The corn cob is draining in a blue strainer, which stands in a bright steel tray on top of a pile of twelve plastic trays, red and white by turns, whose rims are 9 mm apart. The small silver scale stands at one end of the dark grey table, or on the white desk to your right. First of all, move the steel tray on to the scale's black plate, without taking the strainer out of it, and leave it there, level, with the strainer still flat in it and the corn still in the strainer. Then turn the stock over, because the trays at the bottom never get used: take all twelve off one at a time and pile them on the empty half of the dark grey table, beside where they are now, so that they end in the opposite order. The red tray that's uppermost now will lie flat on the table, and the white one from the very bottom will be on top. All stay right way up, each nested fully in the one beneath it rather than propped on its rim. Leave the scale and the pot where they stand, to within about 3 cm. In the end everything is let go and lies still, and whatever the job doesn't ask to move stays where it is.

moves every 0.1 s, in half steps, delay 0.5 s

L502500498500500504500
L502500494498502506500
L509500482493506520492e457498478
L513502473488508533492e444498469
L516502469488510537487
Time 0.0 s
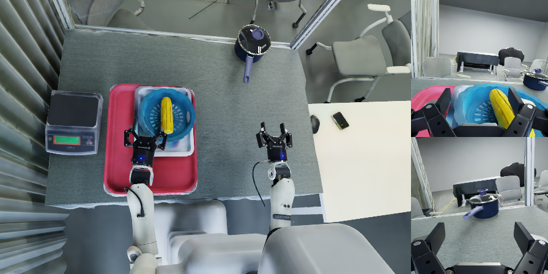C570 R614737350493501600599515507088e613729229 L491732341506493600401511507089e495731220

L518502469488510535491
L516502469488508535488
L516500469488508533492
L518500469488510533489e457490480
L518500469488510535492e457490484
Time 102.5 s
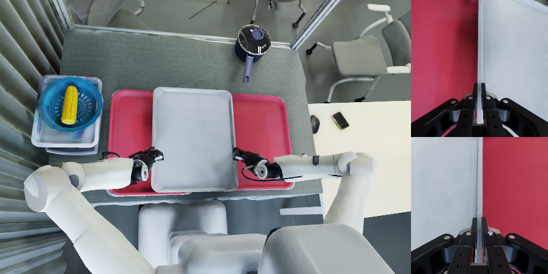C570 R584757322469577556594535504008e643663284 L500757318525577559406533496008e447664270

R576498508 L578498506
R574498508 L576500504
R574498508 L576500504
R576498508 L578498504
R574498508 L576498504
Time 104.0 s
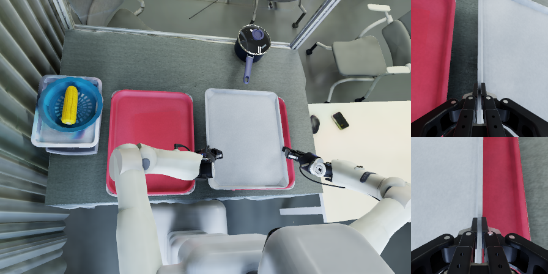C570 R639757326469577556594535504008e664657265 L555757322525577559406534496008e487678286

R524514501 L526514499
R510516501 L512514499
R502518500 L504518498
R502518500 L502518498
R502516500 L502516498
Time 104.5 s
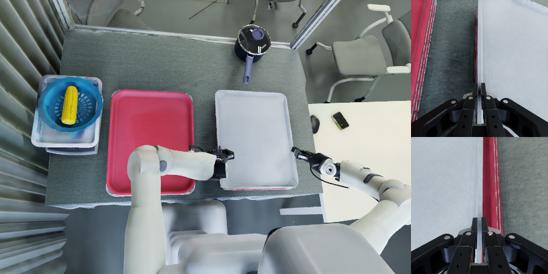C570 R649760326469577556594535504008e665659264 L565760323525577559406534496008e496681286

R500516500 L502514500
R500516500 L502514500
R500514500 L502514498
R500508498 L502510496
L502504496
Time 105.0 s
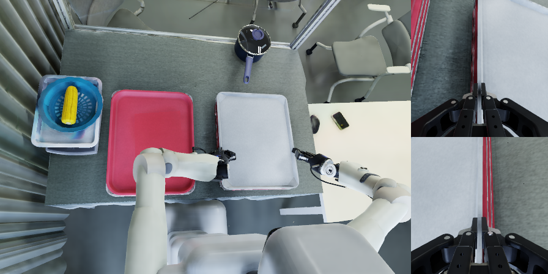C570 R651764326469577556594535504008e663663265 L567764323525577559406534496008e500684285

hold
hold
hold
hold
hold
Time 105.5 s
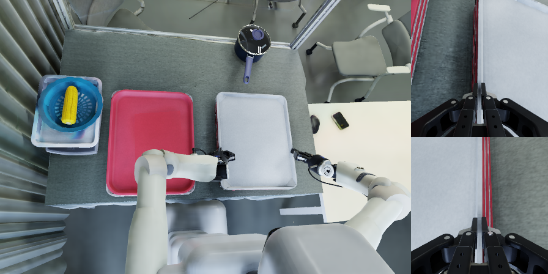C570 R651766327469577556594534504008e662665266 L567766323525577559406534496008e500685285

R500500500500500500523 L500502498498500500523
R500500500500500500523 L500502498498500500523
R500500500500500500517 L500500500500498500517
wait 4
R500482500 L498482502
R500464500 L500464502
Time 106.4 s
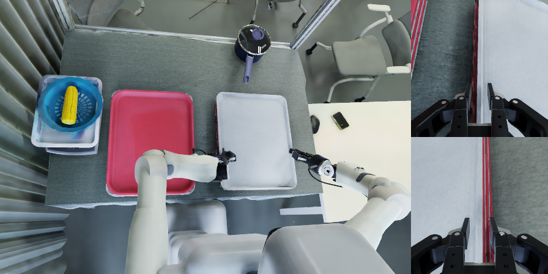C570 R651766326469577556594534504029e663664266 L567766322525577559406534496029e500685285

R502466504 L498466506
R498480504 L494480504
R470486498 L466486500
R444484497 L440484499
R430486498 L426488500
R428492498 L424494500
R428494498 L426496498
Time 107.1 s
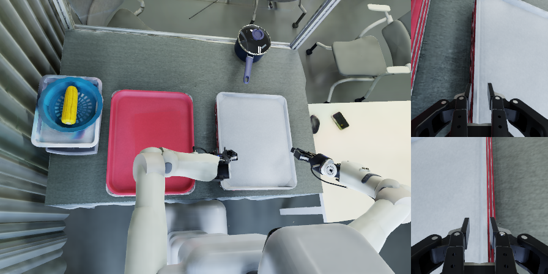C570 R650761326469577556594535504029e664660265 L567761322525577559406534495029e497682286

R428494498 L426498498
R426496498 L426500498
R426498498 L426500498
R426498498 L426498496
R426500496 L426498496
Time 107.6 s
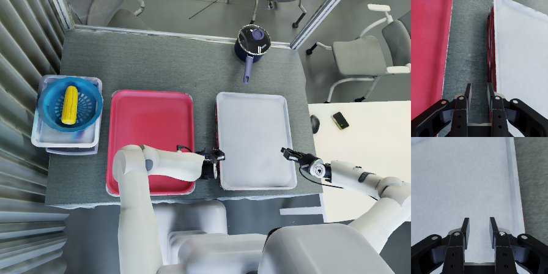C570 R634759325470577556594534503029e663658267 L550759321525577559406534495029e483678285

R426500492 L426500496
R428500492 L426500496
R426500494 L424498496
R426502494 L426498498
R426502492 L426498498
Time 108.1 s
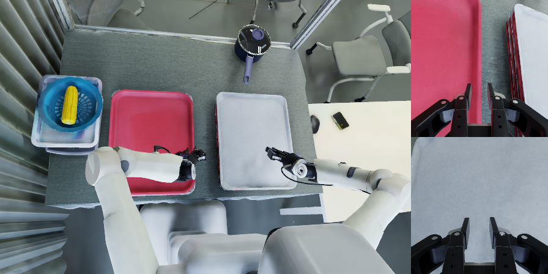C570 R615759324470577556594534503029e657658273 L532759320525577559406534496029e468674282

R426502492 L426500496
R426500492 L426500496
R426500492 L426498494
R426502492 L424498496
R426502492 L426498496
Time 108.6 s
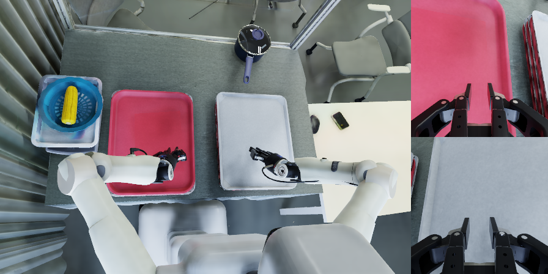C570 R597759323470577556594534503029e649661280 L514759319525577559406534496029e456669276

R426502492 L424498498
R426500494 L424500496
R428500494 L424500496
R428500494 L426498496
R426502494 L424498496
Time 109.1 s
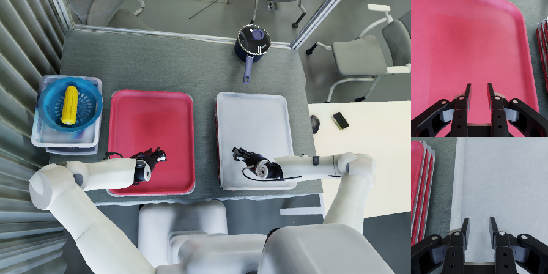C570 R579759322470577556594534503029e639666287 L495759318525577558406534496029e445664268

R426502494 L426500496
R428502494 L426500496
R436502495 L432500496
R446502495 L442502497
R456502496 L456502498
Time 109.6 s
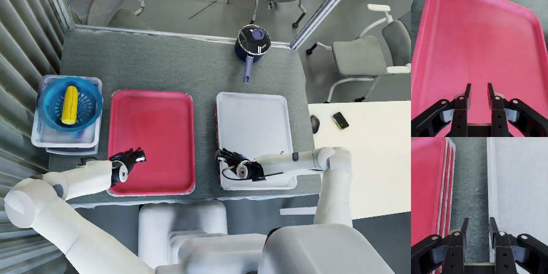C570 R560759321470577556594534503029e626671291 L477759316526577559406534496029e438660260

R472502497 L472502497
R480506497 L478506495
R482508499 L478510495
R480508499 L478510495
R484506499 L482508495
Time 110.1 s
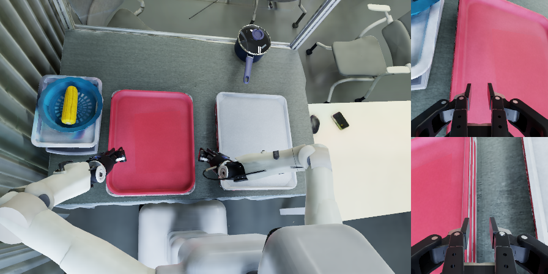C570 R545759320469577556594534504029e614675293 L462759316525577559406534496029e434659255

R486506497 L484508495
R486506499 L484508493
R486506499 L484508493
R488506499 L486508495
R494504498 L492506496
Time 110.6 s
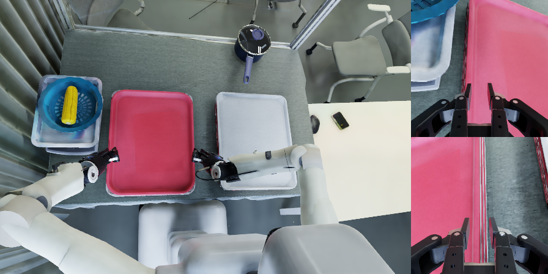C570 R540761319469577556594535504029e609677293 L457760316525577559406534495029e433660253

L496502496
hold
hold
hold
R500512500 L500514498
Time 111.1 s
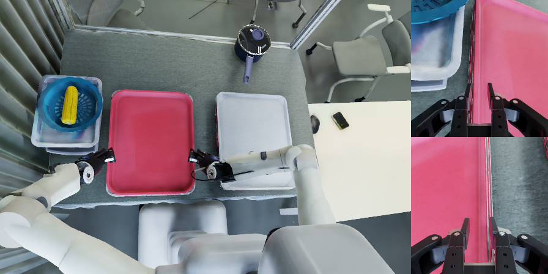C570 R537762319469577556594535504029e606679293 L454762315525577559406534495029e433661253

R500524500 L500524496500502498500
R502524498500500500493 L504526496500502498493
R502518498500500500493 L502520498500500500493
R500510500500500498473 L504510500500500500473
R500504500500498498476 L502502502500500500477
R500502500500498500489 L502500502500500500489
R502502500500500500492 L502500502500500500492
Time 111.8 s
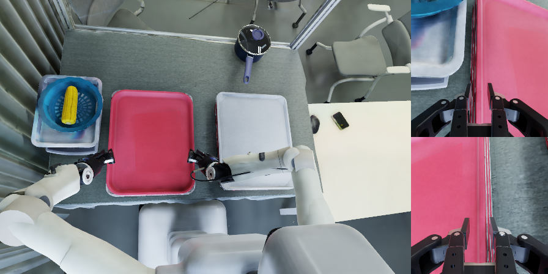C570 R537765319469577556594535504027e606680292 L453765315526577559406534496027e433663254

R502502500500500500492 L502500502500500500492
R502502500500500500492 L502500502500500500492
R502494500 L502492502
R500488500 L502486502
R500470502 L500470502
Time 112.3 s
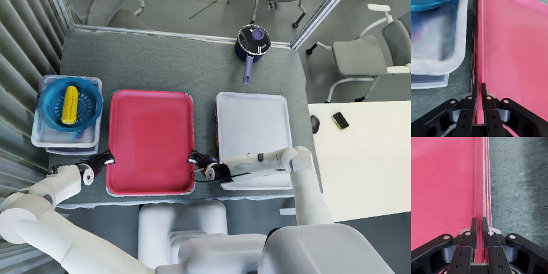C570 R537766319469577556594534504009e605681292 L454766315526577559406534496009e434664254

R500456504 L500456504
R498468506 L500468506
R498488506 L498486506
L500496502
hold
hold
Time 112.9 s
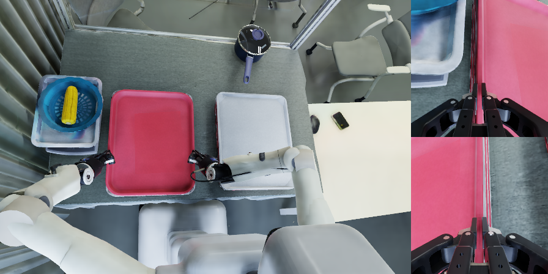C570 R538762318470578555594534504009e606679292 L454762314526578558406534496009e433661253

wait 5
R514488501 L516490501
R530478502 L530480502
R552482505 L552482505
R566490507 L566488505
R572494508 L574492506
R574496508 L574496508
R576498506 L576498508
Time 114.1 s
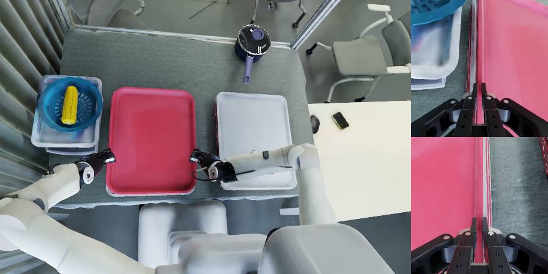C570 R541758319469577556594534504009e611676293 L457758315525577558406534496009e433659253

R574500506 L574500504
R572502506 L574502504
R574502506 L576502504
R574500504 L576502502
R574500504 L576502502
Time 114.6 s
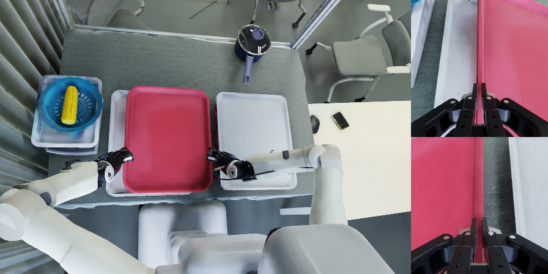C570 R558756320469577556594535505009e624670292 L474756316525577559406534496009e436658258

R576502504 L576502504
R574500504 L574502504
R574500504 L574502502
R574500506 L576502502
R574502506 L574502502
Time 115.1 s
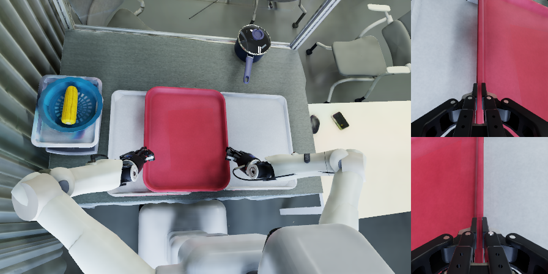C570 R576756322469577556594535505009e638665287 L492756317525577559406534495009e443662266

R574500506 L576502502
R576500506 L576502502
R576500506 L576502504
R574500506 L576502504
R576500506 L576502502
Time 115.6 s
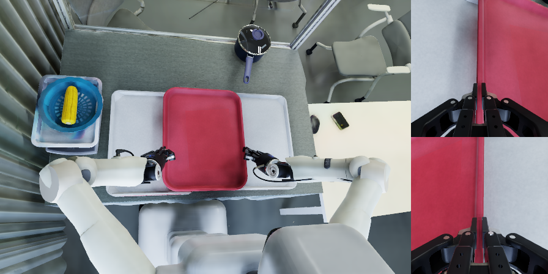C570 R594756323469577556594535505009e649660281 L510756319525577559406534496009e453666275

R574500506 L574502502
R574500506 L574502502
R576500506 L576502502
R574500506 L574502502
R574500506 L574502502
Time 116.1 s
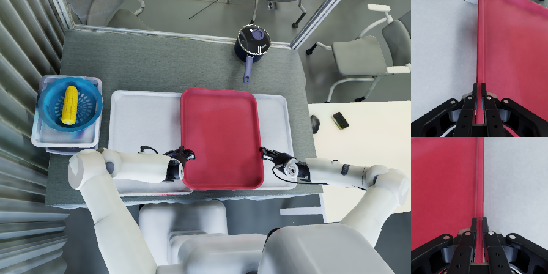C570 R613756324469577556594535505009e657657273 L529756320525577559406534496009e466671281

R576500506 L576502502
R576500504 L574502500
R570506504 L570508498
R560510503 L560512497
R550512501 L550512497
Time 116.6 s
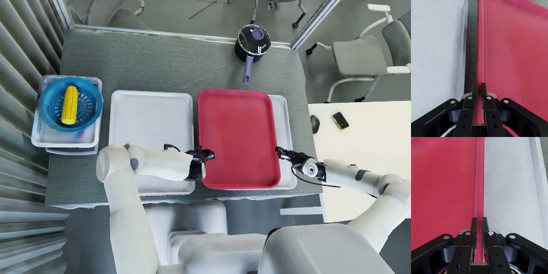C570 R631756325469577556594535505009e663656267 L547756322525577559406534496009e480676285

R542510500 L540510496
R532508500 L532508496
R518514499 L518516495
R508520498 L506520496
R502520498 L500520496
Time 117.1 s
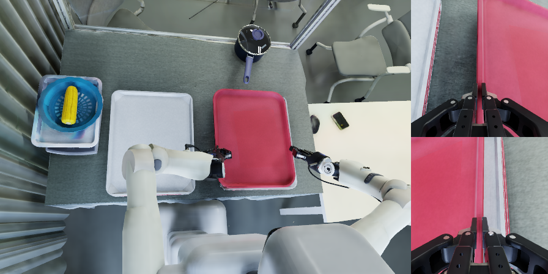C570 R646757327469577556594535505009e665657264 L563757323525576559406534496009e493680287

R502518498 L500518496
R502518498 L502518496
R502518498 L502518496
R502514498 L502516496
R502510498 L502512496
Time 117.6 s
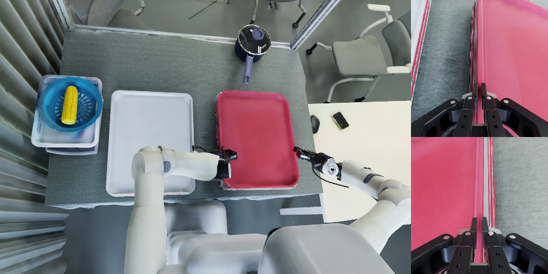C570 R650760327469577556594534505009e664660264 L567760323526577559406534496009e498682286

R502506498 L500508496
R502504498 L500504496
L500504496
L500504496
L500504496
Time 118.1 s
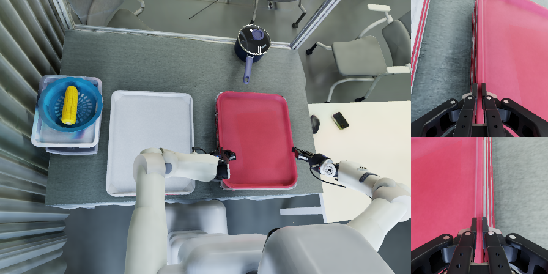C570 R650763327469577556594534505009e663663266 L567763323526577559406534496009e499684285

L500504496
L500502496
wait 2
R500500500500500500522 L500502498500500500522
R500500500500500500522 L500502498500500500522
R500482500500500500516 L500484500500500500517
R500464498 L500464502
R488462503 L488462507
R474470503 L476472505
R450480499 L452484501
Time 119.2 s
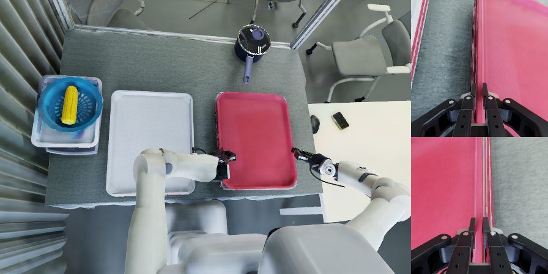C570 R651764327469577556594534504026e664662265 L567764322526577559406534496026e499683285

R436486499 L434486503
R426490498 L424492504
R424494498 L424494502
R424494498 L426498500
R422496498 L426498500
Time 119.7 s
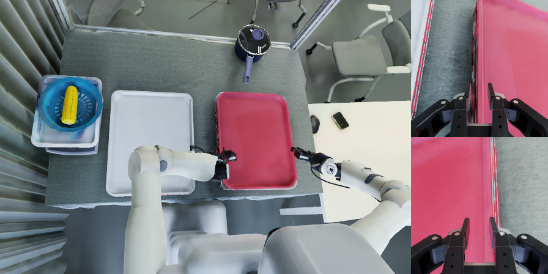C570 R646758326470577556594534503029e665657264 L563758321526577558406534496029e493680286

R422496498 L426498500
R424496496 L426498500
R424498494 L426498500
R422500494 L426498500
R422500494 L426496500
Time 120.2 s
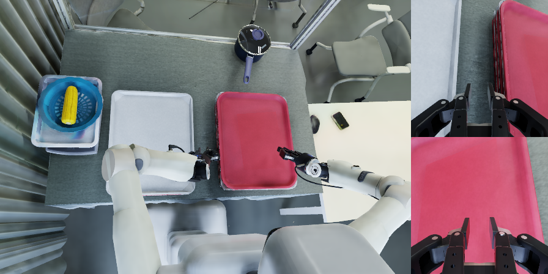C570 R628757325471577556594534503029e662656268 L544757320526577558406534496029e477676285

R424500494 L426496498
R422500494 L424498498
R424500492 L426498498
R422500492 L426498500
R422500492 L426498500
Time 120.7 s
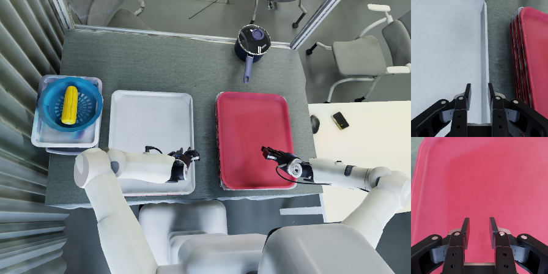C570 R610756324470577556594534503029e656658275 L526757319526577558406535496029e463671280

R422498492 L426498498
R424498492 L426496498
R422500492 L424496498
R424500492 L424498500
R424500492 L424498500
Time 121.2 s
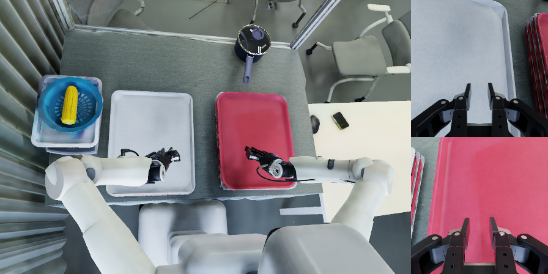C570 R591757323470577556594534503029e647661282 L507757318526577558406535497029e451666273

R424500494 L424498500
R424500492 L424496500
R424498492 L424496500
R424498494 L424498500
R424500494 L426498498
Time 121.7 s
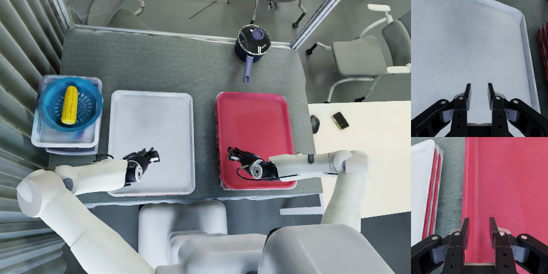C570 R573757322470577556594534503029e635666288 L489757316526577558406535497029e441661265

R426504494 L426502498
R432508492 L432506498
R444508493 L442508497
R454506494 L454510496
R472504497 L472506497
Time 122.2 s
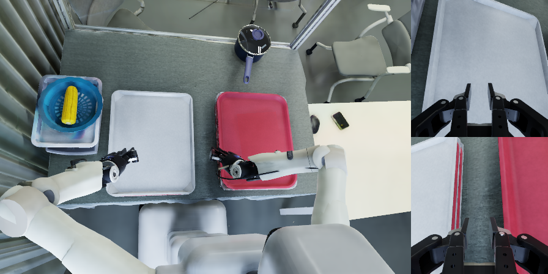C570 R555757320470577556594534504029e622671292 L471757315526577558406535496030e435658257

R480510497 L482512497
R484514499 L484516499
R484514497 L486516499
R488512497 L490514499
R488512497 L492512500
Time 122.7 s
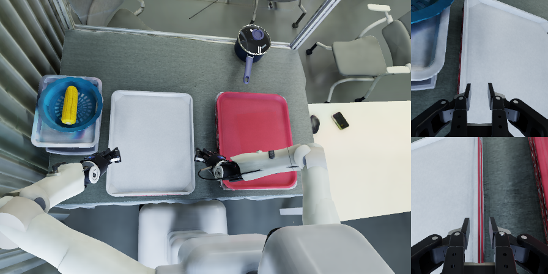C570 R542759319470577556594534504029e611676293 L459759315526577559406534496030e432659253

R488512497 L492510500
R488512497 L492510502
R490510497 L492510502
R494506498 L496504502
hold
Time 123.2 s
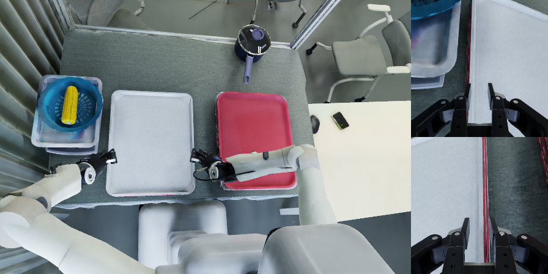C570 R539762319470577556594534504029e608678293 L455762314526577558406534496030e433661253

L502498504
hold
hold
hold
hold
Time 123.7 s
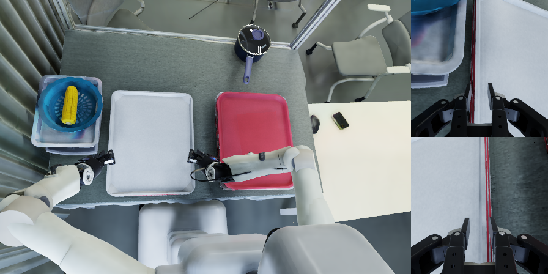C570 R538764319470577556594534504029e606680292 L454764314525577558406534496030e433662253

hold
R500512500 L500512502
R500522500 L500524504
R502524500500500500493 L502526500500500500492
R502518500500500500493 L502520498500500500492
R502508500500500500473 L500510496498500500473
R500502500500500500477 L500504498498498500477
R500500500500500500489 L500500500500498500489
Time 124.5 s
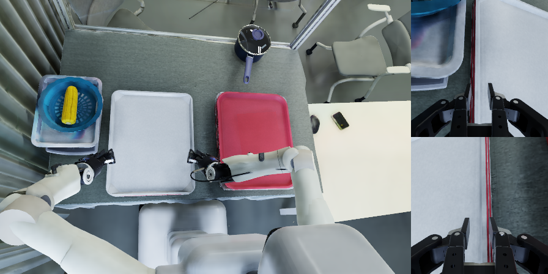C570 R538766319469577556594534504029e605681292 L454766315526577559406534496030e434663254

R498500500500500500493 L500500500500500500493
R498500500500500500493 L500500500500500500493
R498500500500500500493 L502500500500500500493
R500492500 L502492500
R500486500 L502486500
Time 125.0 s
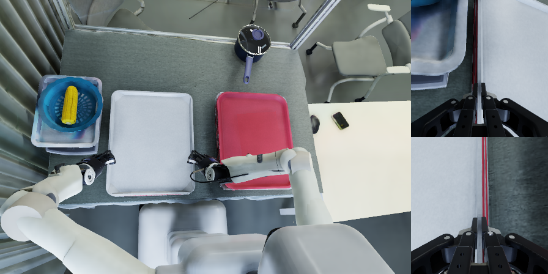C570 R538769319469577556594534504008e605683291 L454769315525577559406534496008e435665255

R498470502 L500470502
R498456504 L500456502
R498468506 L500468504
R498486506 L500488504
R500496502
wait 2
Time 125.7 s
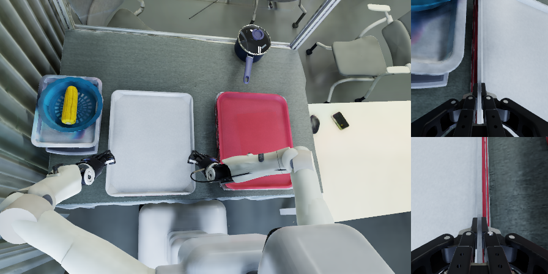C570 R538764318470577555594534504008e606681292 L454764314525577558406534496008e434663254

hold
R514476503 L516476503
R528454503 L530454502
R550460509 L552458507
R564476509 L566474507
R572486508 L572484508
R572492508 L574490508
R574496506 L576496508
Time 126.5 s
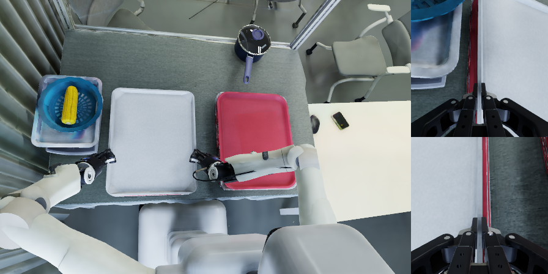C570 R541758319469577556594534504008e611676293 L457758315525577559406534496008e433659253

R574500506 L576498506
R574502504 L576500504
R574502504 L576500504
R574502504 L576500504
R574500506 L576500504
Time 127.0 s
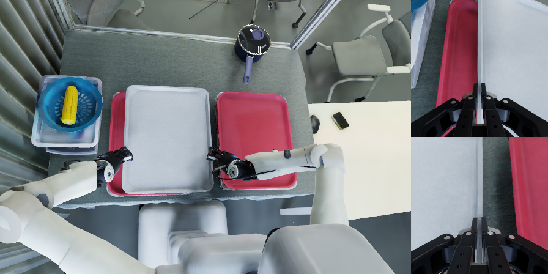C570 R558754321469577556594535505008e625669292 L474754316525577559406534496008e435657257

R576500504 L576500504
R574500504 L576500504
R574502504 L576500504
R576502504 L576500504
R574502506 L576500504
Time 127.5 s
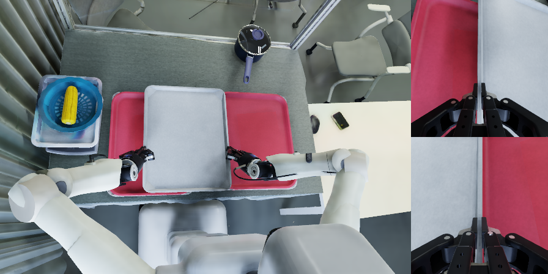C570 R576754322469577556594535505008e638664287 L492754318524577559406534495008e442660266

R574502506 L576500504
R576500506 L576500504
R576500504 L576500504
R576500504 L576500504
R576502506 L576500504
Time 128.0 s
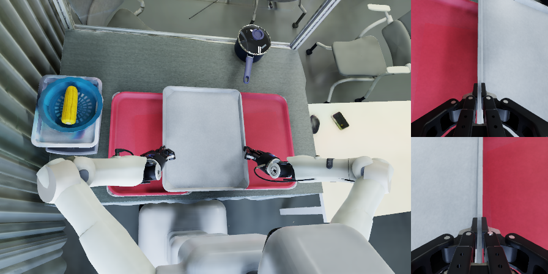C570 R594754323468577556594535505008e650659280 L510754319525577559406533495008e452665275

R574502506 L574500504
R574500504 L576500502
R576500504 L576500502
R576502504 L576500502
R576502504 L576502502
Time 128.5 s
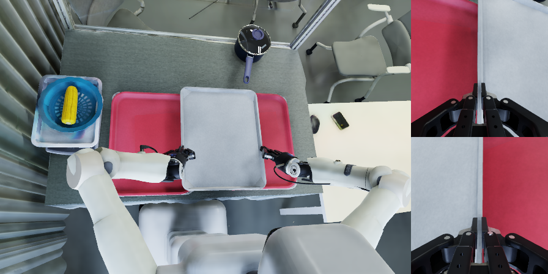C570 R613754324468577556594535505008e658656272 L529754320525577559406534496008e465670281

R576502504 L576502502
R574502504 L574502502
R570508502 L570506502
R562512501 L560510499
R550512499 L550510499
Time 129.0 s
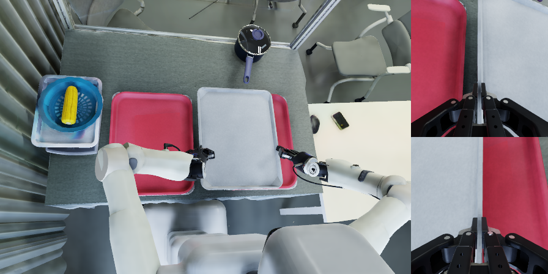C570 R631754326468577556594535505008e664655266 L547754321525577559406534496008e480675286

R542510498 L542508498
R532510498 L532508498
R518516497 L516514495
R506520496 L506518496e512504499
R502520496 L502520498e508504498
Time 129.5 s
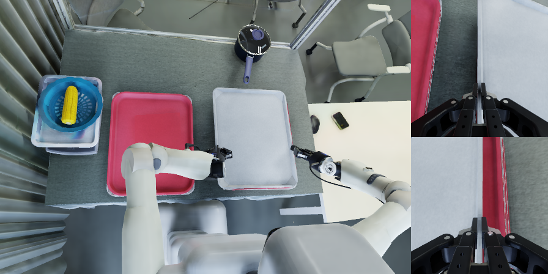C570 R647755327469576556594535505008e666656263 L563755323525576559406534496008e493678287

R502518498 L502516498
R500518498 L500516498
R500518498 L500516498
R502518498 L502514498
R502510496 L502510498
